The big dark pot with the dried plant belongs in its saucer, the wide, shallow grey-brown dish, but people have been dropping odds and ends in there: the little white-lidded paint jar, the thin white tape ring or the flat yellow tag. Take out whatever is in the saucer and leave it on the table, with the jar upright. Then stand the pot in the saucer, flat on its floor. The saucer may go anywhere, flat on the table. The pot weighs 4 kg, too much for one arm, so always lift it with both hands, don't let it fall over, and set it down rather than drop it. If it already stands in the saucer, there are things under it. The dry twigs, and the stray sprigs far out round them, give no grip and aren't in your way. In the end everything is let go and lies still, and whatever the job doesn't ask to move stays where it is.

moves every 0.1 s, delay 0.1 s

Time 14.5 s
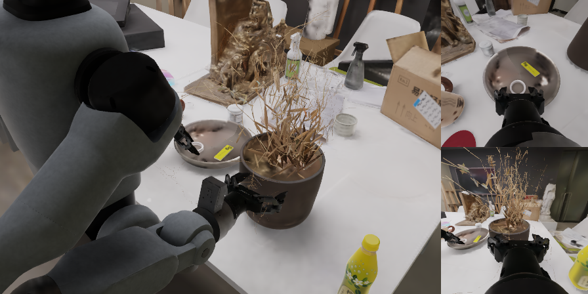C536 R533648420560522577579500438102e431603298 L482701523557580519533499406079e359597517

hold
hold
L500498500
L500496500
L500496500501500500468
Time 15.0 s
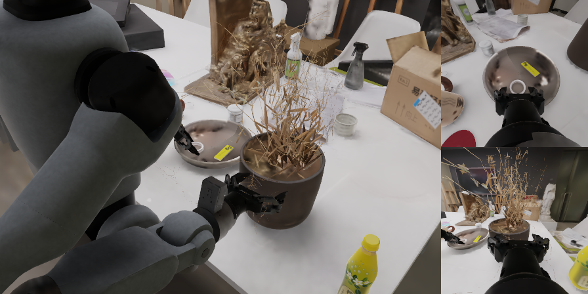C536 R533648420560522577579500438102e431603298 L482700523557580518533498406079e359597517

L500497501501500500468
L500499500500500500478
L500499501500500500491
L500499501500500500491
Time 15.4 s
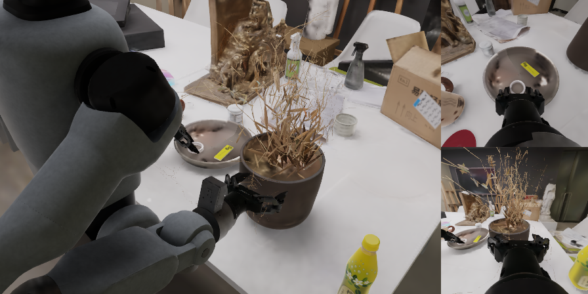C536 R533648420560522577579500438102e431603298 L482700523557580519533499406056e358597517

L500499501500500499491
L500493501
L500488501
L501475499
L501466499
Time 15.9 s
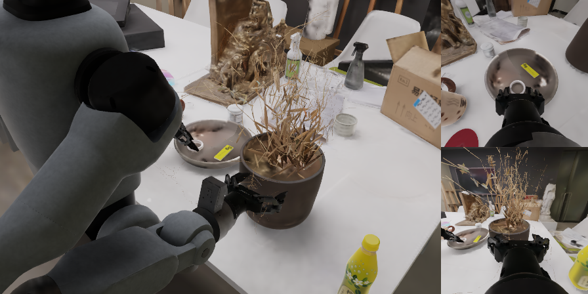C536 R533648420560522577579500438102e431603298 L481696523557580519533498406056e357595517

L503467500
L502474498
L500487498
L501495499
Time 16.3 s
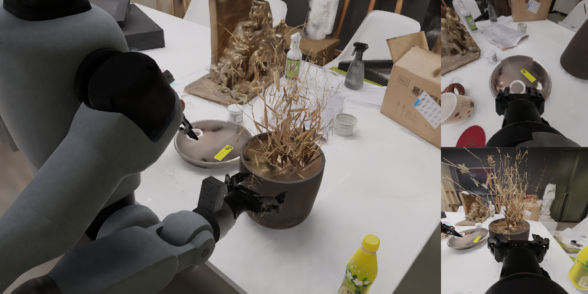C536 R533648420560522577579500438102e431603298 L482685523557580519533498406056e355589517

hold
hold
L491496498500498501490
L482492496500495501490
L468489491500491500490
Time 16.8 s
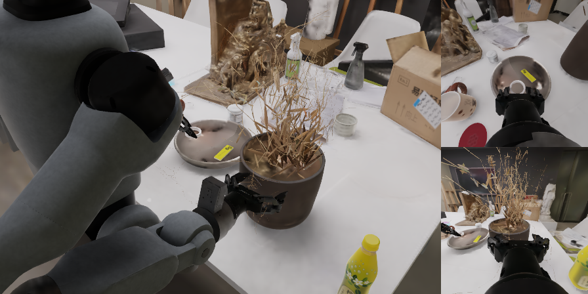C536 R533648420560522577579500438102e431603298 L479684523556580521535499407056e353587517

L459487487500488499490
L452495484499487499490
L450504482499486499490
L454519484499488500490
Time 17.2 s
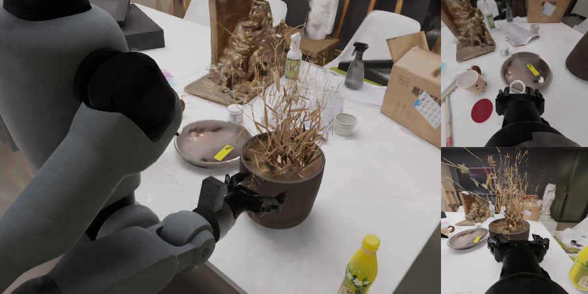C536 R533648420560522577579500438102e431603298 L461681520552580531552500415056e345576514

L463529486499490500490
L475534493499493500490
L486536496499496500490
L494530500
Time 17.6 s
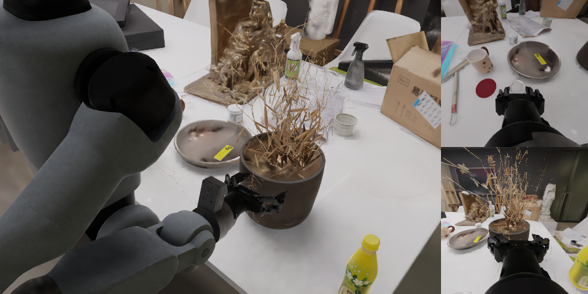C536 R533648420560522577579500438102e431603298 L448692516548580537562499422056e344575513

L497525500
L499514502
L499508501
L500503501e497505497
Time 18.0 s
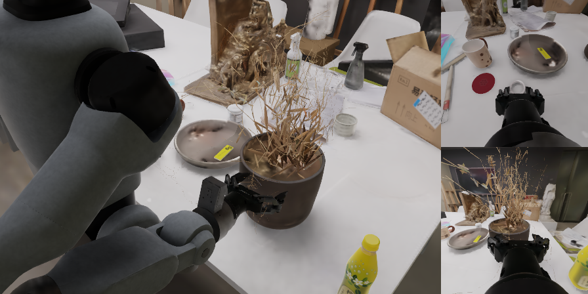C536 R533648420560522577579500438102e431603298 L446700516547580537563499423056e345581513

L501502499e497504497
L501501499500500500518
L500501499500501500518
L500501500500501500514
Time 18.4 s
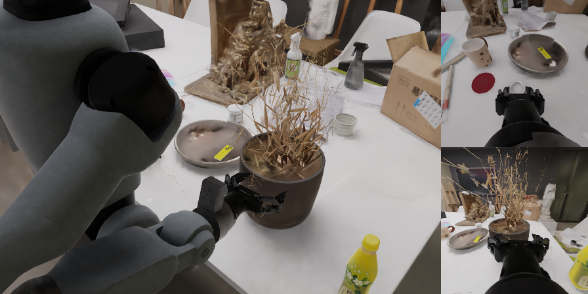C536 R533648420560522577579500438102e431603298 L446700516547580537563499423064e345582512

hold
hold
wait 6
L499494500
L499488499
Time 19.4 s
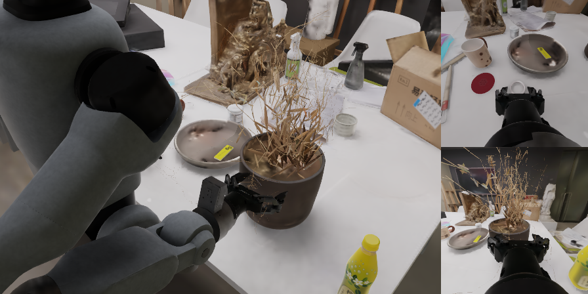C536 R533648420560522577579500438102e431603298 L446700516547580537563499422073e345582512

L505480497
L510476495500499499500
L523475495501497499500
L533478493500497499500
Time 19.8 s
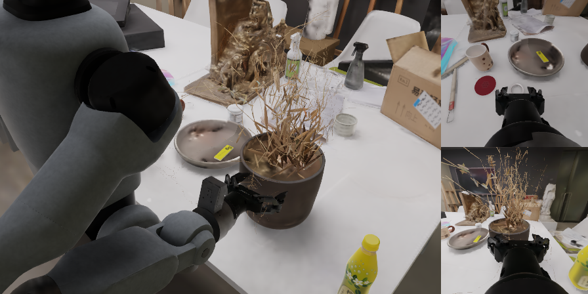C536 R533648420560522577579500438102e431603298 L447693515546580538564500423073e345581513

L549482492500497497500
L554488494500495498500
L558491493500495498500
L558490496501495499500e542564490
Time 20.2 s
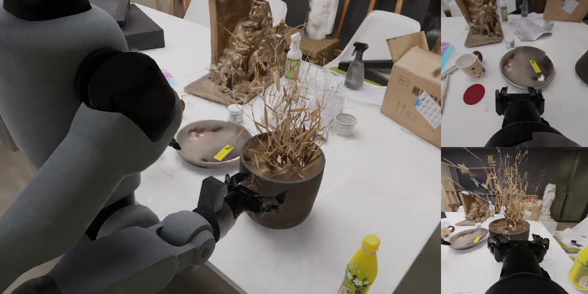C536 R533648420560522577579500438102e431603298 L466688512544580541569499427073e354598513

L557492495501495499479e548561486
L557493495500494498479
L550498498500494499486
L545501501501494499500
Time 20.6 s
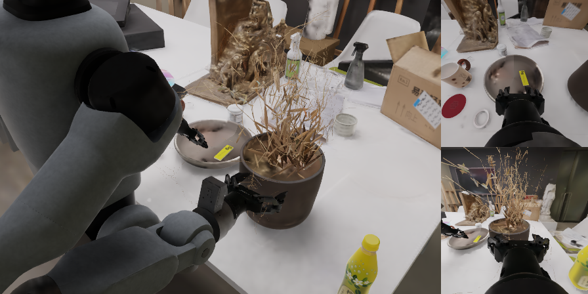C536 R533648420560522577579500438102e431603298 L489685509542579545574499432054e373620508

L532509503501495500500
L524513504500496500500
L512514506500496500500e513513489
L507511506500497500500e506510490
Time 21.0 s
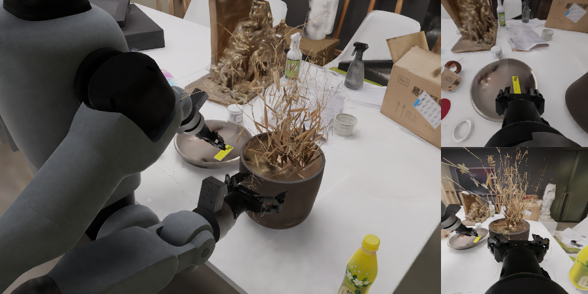C536 R533648420560522577579500438102e431603298 L501688510540578548578499437053e387629504

L502508502
L501502501
hold
hold
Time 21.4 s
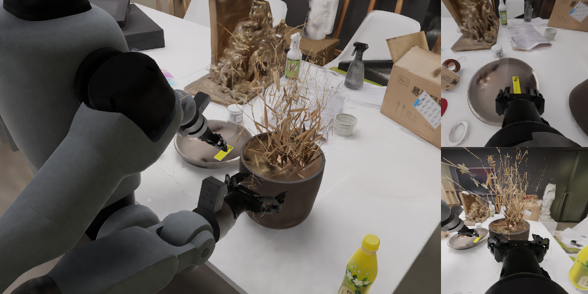C536 R533648420560522577579500438102e431603298 L502691511538579549579499439053e388631502

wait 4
L502502500
L502504502
L501505504
L501505505
L501505505
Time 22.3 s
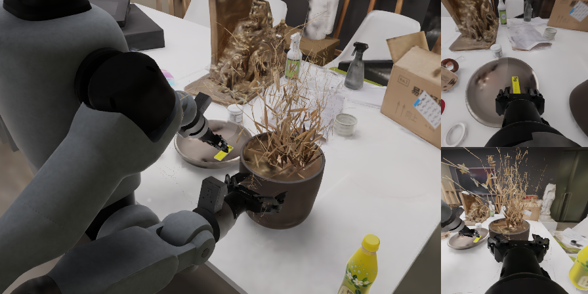C536 R533648420560522577579500438102e431603298 L503692512539579548579499439053e388631502

L501505505
L502505505
L502505505501501500500
L502504504
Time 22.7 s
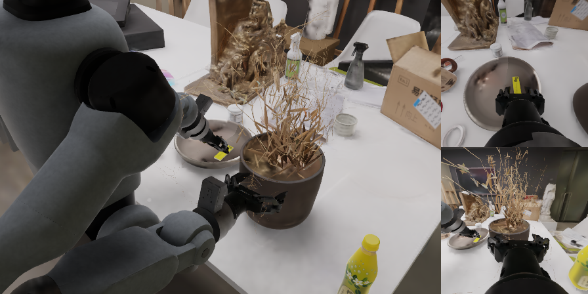C536 R533648420560522577579500438102e431603298 L503694513539579548579499438053e388631502

L501505505
L501505506
L501505506e498503497
L501504505e498503496
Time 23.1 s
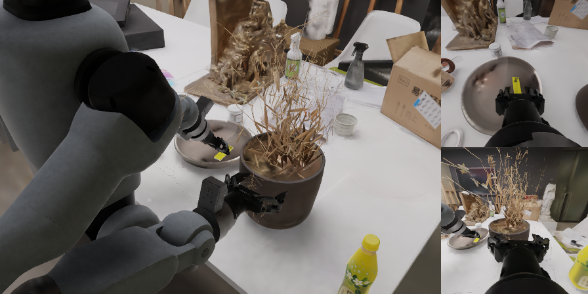C536 R533648420560522577579500438102e431603298 L504696515539578548578499438053e388631502

L501506503
L502505504
L502505505
L503503505
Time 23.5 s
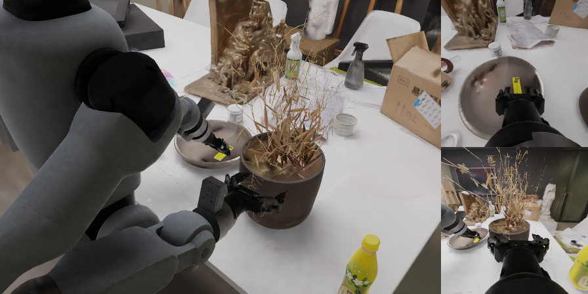C536 R533648420560522577579500438102e431603298 L505698516539578548578499438053e389632501

L503502505
L502502503
L501503502
L501503501
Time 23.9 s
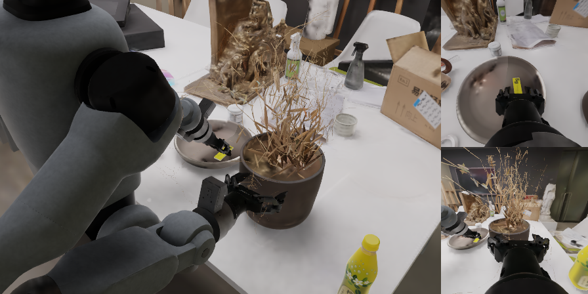C536 R533648420560522577579500438102e431603298 L505700517539578548578499438053e389632501

L500504501
L499506501
L500500500
L500500500500500500500
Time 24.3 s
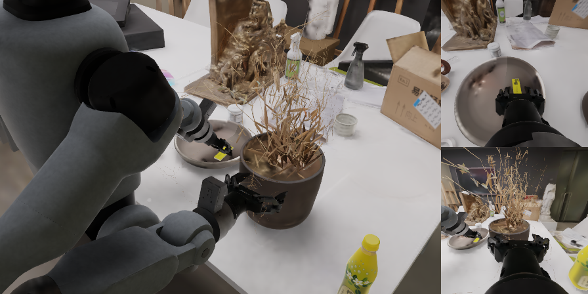C536 R533648420560522577579500438102e431603298 L506700517540578549578499437053e389632501

hold
hold
L499499501
L499498501
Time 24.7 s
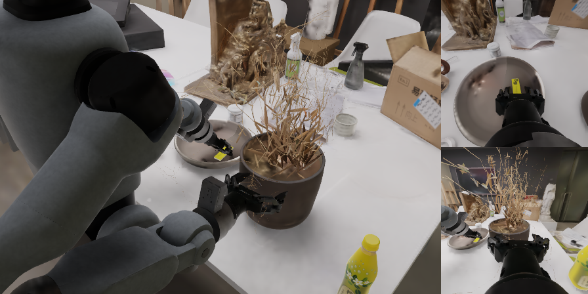C536 R533648420560522577579500438102e431603298 L507700517540578548578499437053e389632501

L499498501500500500462
L500498501500500500462
L500499501500500500474
L501499501500500500489
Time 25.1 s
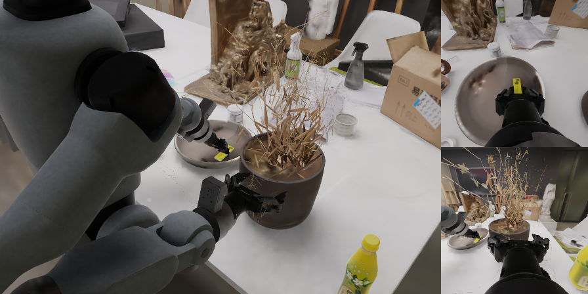C536 R533648420560522577579500438102e431603298 L506699517540578548578499437028e389632501

L501499501500500500489
L500499501500500500489
L500494500
L500488500
L502475500
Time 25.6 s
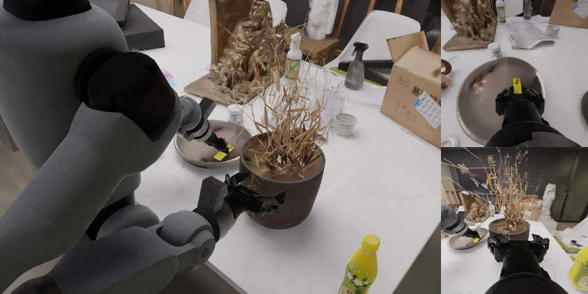C536 R533648420560522577579500438102e431603298 L506698517539578548578499437028e389632502

L502466500
L503466500e501499501
L502473500e501500500
L501487498
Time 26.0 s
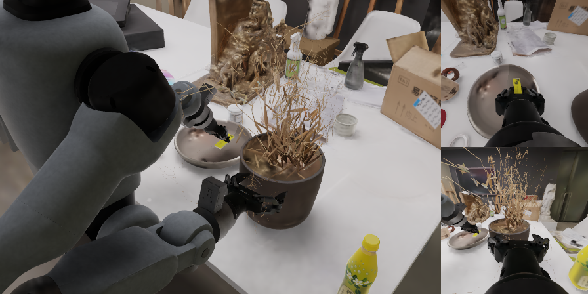C536 R533648420560522577579500438102e431603298 L506686518539578549578500438028e390631503

L502496498
hold
hold
L510497499500504500490
L519494499500508500490
